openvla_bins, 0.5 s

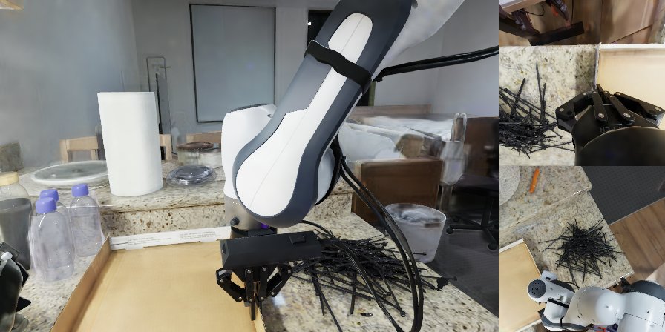R 10 251 514, 2 97 25, -98 7 -18, 7. Camera 399, -1 -97 -25

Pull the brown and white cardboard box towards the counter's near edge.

128 128 128 128 128 128 1
